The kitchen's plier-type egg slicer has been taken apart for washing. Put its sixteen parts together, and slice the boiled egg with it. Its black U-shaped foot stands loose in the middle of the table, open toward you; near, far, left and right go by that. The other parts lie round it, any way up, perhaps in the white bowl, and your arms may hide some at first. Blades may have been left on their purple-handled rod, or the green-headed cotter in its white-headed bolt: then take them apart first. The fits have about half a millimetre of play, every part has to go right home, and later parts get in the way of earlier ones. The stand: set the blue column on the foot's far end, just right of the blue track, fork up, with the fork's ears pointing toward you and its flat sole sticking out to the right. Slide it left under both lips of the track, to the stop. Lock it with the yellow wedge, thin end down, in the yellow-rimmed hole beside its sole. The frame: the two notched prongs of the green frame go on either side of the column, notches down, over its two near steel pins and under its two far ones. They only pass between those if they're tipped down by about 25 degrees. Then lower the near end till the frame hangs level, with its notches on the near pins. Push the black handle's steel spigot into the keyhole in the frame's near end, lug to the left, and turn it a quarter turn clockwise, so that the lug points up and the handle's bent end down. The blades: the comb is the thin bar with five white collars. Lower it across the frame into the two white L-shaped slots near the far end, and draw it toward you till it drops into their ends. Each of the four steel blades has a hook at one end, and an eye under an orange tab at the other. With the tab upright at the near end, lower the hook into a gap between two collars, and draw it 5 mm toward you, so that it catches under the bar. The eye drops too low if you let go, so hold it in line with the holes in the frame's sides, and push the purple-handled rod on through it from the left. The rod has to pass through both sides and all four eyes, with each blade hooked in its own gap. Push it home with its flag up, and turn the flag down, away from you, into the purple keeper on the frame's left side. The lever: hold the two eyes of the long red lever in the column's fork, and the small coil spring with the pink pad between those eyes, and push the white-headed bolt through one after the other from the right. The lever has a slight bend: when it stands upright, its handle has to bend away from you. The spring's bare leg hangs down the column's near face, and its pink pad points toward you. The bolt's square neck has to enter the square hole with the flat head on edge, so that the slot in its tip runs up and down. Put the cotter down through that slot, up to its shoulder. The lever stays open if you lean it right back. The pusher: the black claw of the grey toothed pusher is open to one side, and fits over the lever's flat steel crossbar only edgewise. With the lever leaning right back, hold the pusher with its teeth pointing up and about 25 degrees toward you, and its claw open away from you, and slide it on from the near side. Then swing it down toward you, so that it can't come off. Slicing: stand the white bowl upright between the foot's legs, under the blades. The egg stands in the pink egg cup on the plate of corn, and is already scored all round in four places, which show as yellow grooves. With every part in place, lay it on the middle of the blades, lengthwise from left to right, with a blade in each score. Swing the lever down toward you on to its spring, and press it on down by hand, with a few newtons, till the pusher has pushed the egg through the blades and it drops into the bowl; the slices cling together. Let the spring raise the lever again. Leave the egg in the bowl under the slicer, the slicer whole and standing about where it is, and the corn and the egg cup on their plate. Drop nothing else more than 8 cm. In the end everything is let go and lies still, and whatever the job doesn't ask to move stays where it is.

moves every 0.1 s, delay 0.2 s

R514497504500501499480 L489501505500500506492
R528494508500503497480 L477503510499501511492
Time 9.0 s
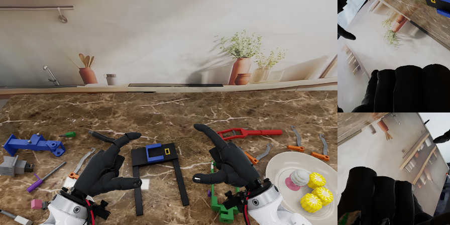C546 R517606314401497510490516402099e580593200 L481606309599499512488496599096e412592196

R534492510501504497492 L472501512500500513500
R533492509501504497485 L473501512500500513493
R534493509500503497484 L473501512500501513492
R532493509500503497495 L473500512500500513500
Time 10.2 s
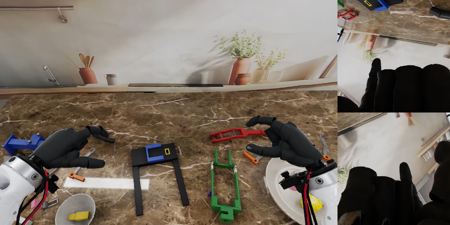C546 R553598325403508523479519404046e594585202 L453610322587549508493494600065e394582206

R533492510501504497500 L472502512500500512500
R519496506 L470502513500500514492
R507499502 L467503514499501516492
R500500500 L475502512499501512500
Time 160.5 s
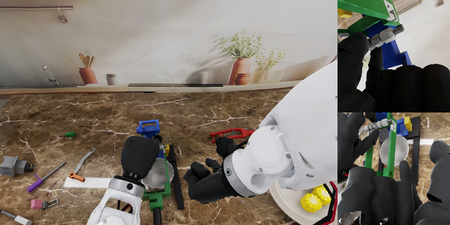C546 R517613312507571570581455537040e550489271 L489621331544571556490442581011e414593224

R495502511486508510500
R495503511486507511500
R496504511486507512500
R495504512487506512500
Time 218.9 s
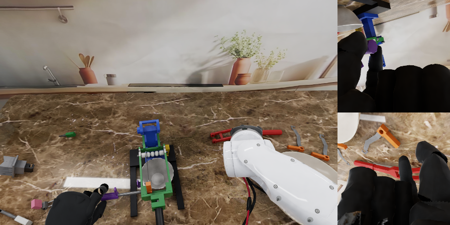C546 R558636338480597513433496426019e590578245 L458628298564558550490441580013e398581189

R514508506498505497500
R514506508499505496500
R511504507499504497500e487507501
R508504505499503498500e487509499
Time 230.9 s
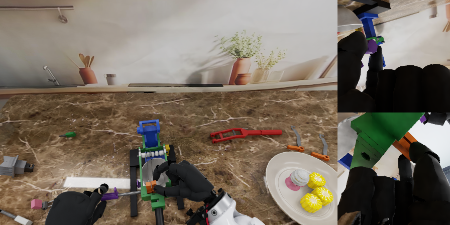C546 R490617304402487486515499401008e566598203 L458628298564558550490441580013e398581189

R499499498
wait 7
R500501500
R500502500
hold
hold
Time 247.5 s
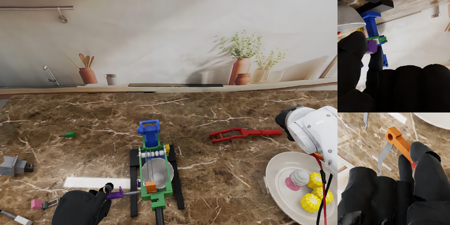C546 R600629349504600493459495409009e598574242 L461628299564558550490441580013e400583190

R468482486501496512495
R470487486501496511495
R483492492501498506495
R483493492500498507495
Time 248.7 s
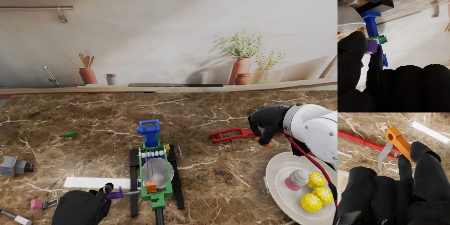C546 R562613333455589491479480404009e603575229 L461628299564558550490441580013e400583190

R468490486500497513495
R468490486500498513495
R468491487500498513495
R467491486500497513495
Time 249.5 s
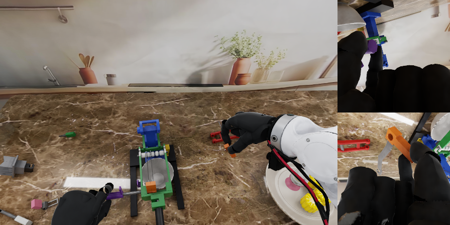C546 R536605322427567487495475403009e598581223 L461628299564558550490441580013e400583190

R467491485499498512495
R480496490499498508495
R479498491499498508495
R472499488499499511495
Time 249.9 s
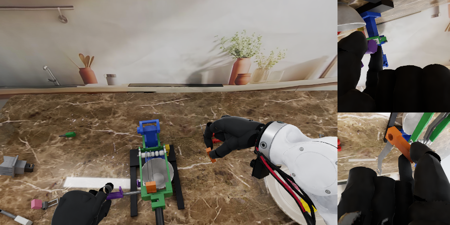C546 R523602317418555484501474403009e595585220 L461628299564558550490441580013e400583190

R466500485499498513495
R467506484498498513495
R468511485498498513495
R469515485498498512495
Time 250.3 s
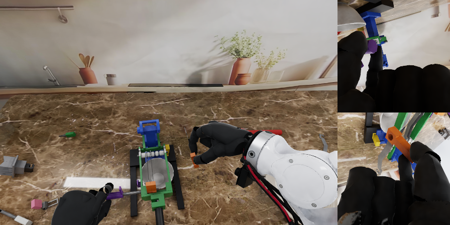C546 R512601313411541482507474404009e590588217 L461628299564558550490441580013e400583190

R480511490499499507495
R484510492499499505495
R485510494499499505495
R484512493498499505495
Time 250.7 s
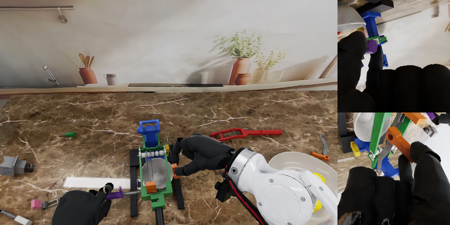C546 R502605309406529480513474404009e584592213 L461628299564558550490441580013e400583190

R487510495499500504495
R490508495499500504495
R492506496499499503495
R494506498
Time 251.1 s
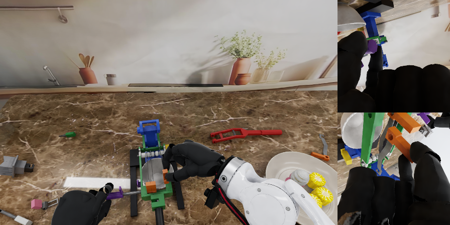C546 R496609307405523479515474405009e581593211 L461628299564558550490441580013e400583190

R495505499
R495505499
R494505499
R495504499
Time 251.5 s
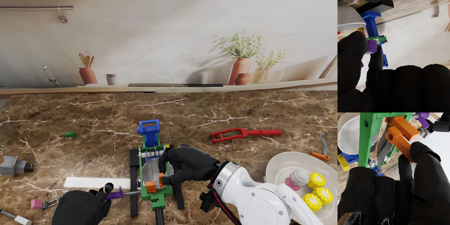C546 R494611306405521478516474405009e580594210 L461628299564558550490441580013e400583190

R497502500
hold
hold
hold
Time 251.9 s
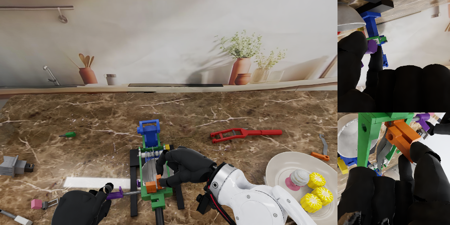C546 R493613305405521478516473405009e578594210 L461628299564558550490441580013e400583190

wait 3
R500503500503503502496
R500506499505506504496
R500508496502504504496
R500505496
R501502499
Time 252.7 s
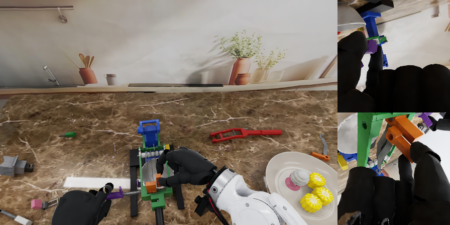C546 R492613306403518484512479403009e578595208 L461628299564558550490441580013e400583190

hold
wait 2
R502500499
hold
hold
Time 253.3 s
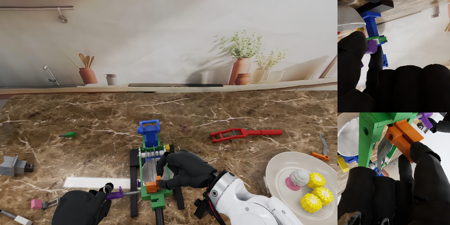C546 R493614305403517484512479403009e577595207 L461628299564558550490441580013e400583190

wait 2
R500503500
R500506500
R499508500
R498508500
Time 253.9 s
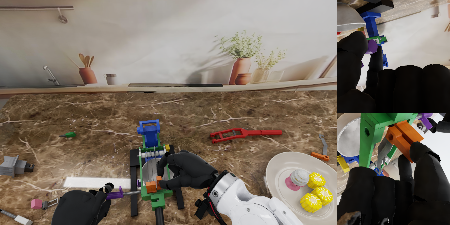C546 R493615305403517484512479403009e577595206 L461628299564558550490441580013e400583190

R499509500
R499508500
R499505500
R499502501
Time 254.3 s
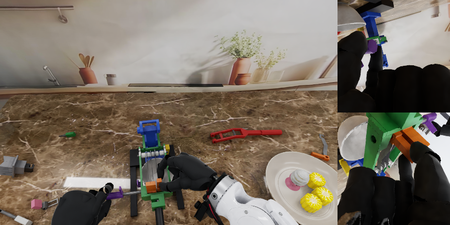C546 R493618305403517484512479403009e577595206 L461628299564558550490441580013e400583190

hold
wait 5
R500501498499500499496
R500501497
R500501496
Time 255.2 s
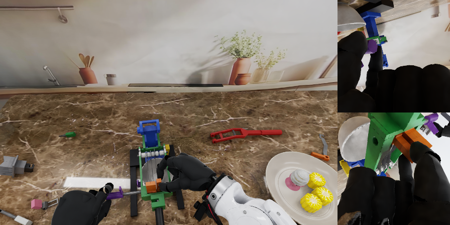C546 R493618305403517484512479403008e577595207 L461628299564558550490441580013e400583190

R499501496499501500496
R499501497
R500501498
hold
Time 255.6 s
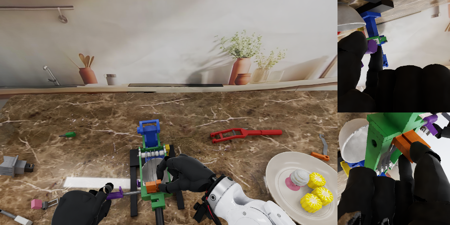C546 R492618305403517485511478403008e577595206 L461628299564558550490441580013e400583190

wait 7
R500500499
hold
hold
hold
hold
hold
L501500501
L503500501
L504500501
L504500501
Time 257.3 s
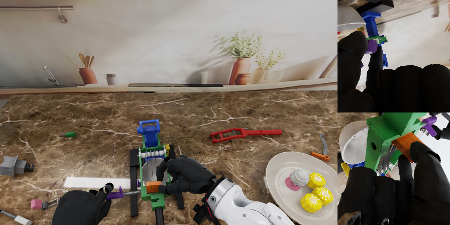C546 R492619304403517485511478403008e577595205 L461628299564558550490441580013e400583190

L500500500
L500500500
hold
hold
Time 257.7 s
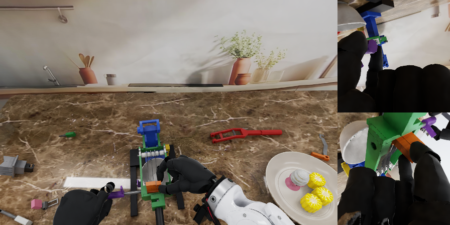C546 R492619304403517485511478403008e577595205 L462628299564558550490441580013e400583190

R500499500
hold
hold
hold
hold
hold
R500499501
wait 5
L501500500
L503500501
L505500501
L505500501
L500500500
L500500500
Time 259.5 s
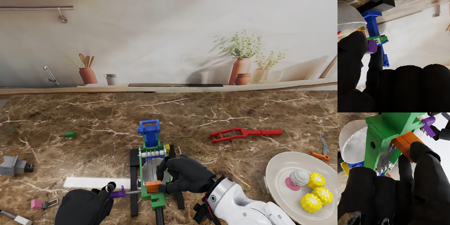C546 R492618304403517485511478403008e577595205 L463628299564558550490441580013e401583190

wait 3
L501500500
L503500501
L504500501
L504500501
L503500500
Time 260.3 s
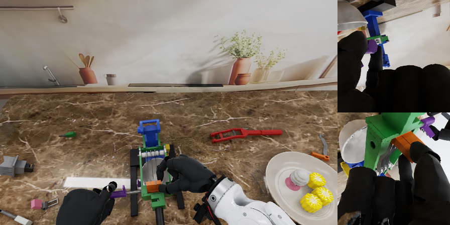C546 R492618304403517485511478403008e577595205 L464628299564558550490441580013e401584190

hold
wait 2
R500501500500500500514
R500501500500500500509
R500501500500500499505
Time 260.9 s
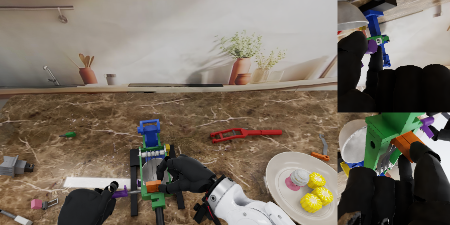C546 R492618304403517485511478403008e577595205 L464628299564558550490441580013e401584190

hold
hold
R500498500
R506497500501500500510
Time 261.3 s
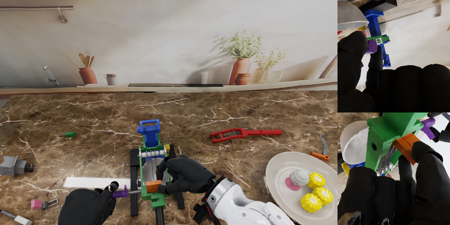C546 R492619304403518485511477403012e577595205 L464628299564558550490441580013e401584190

R512496500500500500510
R523485503500501500505
R529473505
R521480505
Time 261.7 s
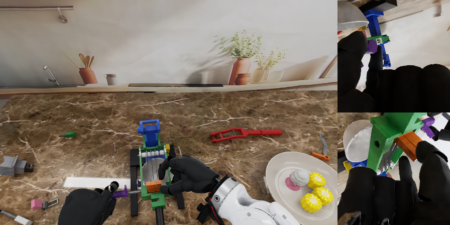C546 R495617304403518485511477403019e579594205 L464628299564558550490441580013e401584190

R508493502
hold
hold
hold
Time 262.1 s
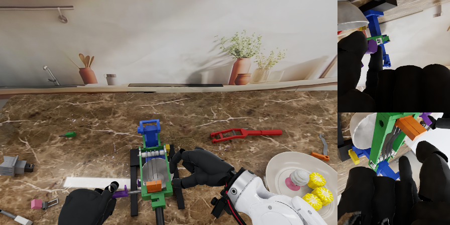C546 R502611305403518486510478403019e583592204 L464628299564558550490441580013e401584190

R515502504499502497500
R529505509499504493500
R536506512499505491500
R523504508499503494500
R523504508499503495500
R529505509499504493500
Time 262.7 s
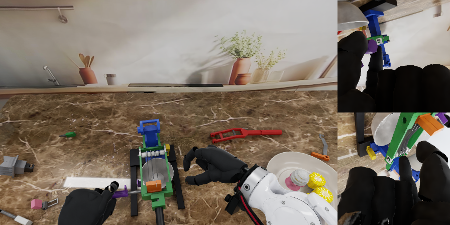C546 R511613308404526490504475403019e587590204 L464628299564558550490441580013e401584190

R536506512499505491500
R523504507500503494500
R524503508500503495500
R530506509499504493500
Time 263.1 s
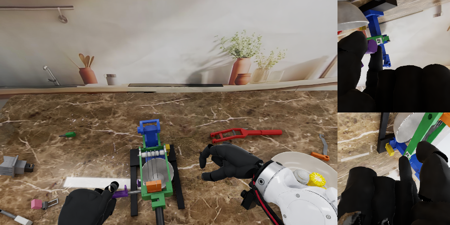C546 R522615311406535494497474404019e591588205 L464628299564558550490441580013e401584190

R537507512498505491500
R524504508499503494500
R524503509499503495500
R530505510499504493500
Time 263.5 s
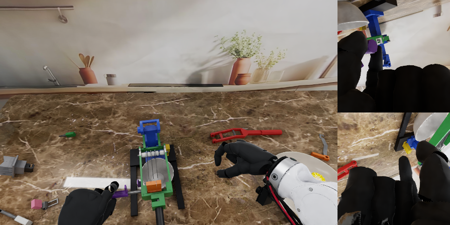C546 R533618314410543498489473404019e594585205 L464628299564558550490441580013e401584190

R537506513499505491500
R524503509499503494500e510492505
R524503509499503495500e510492505
R530505510499504493500
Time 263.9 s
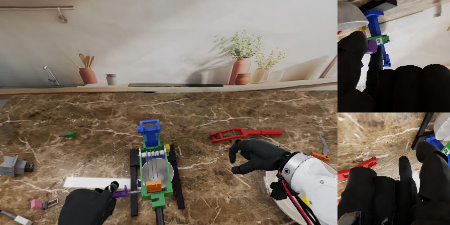C546 R544620318414552501482472406019e598583207 L464628299564558550490441580013e401584190

R536506512499505491500
R524503509500503494500
R524503509500503495500
R530505510499504493500
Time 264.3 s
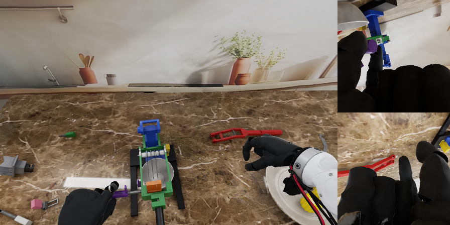C546 R555622321420559504475473407019e601580209 L464628299564558550490441580013e401584190

R537505512499505491500
R524502509499503495500
R524503509499503495500
R530504511499504493500
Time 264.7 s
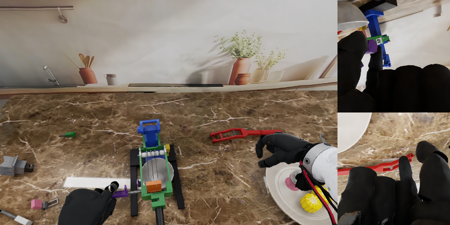C546 R566624324426567507468474409019e603578211 L464628299564558550490441580013e401584190

R536506512499505491500
R523503508499503494500
R523504507499503495500
R529505510499504493500
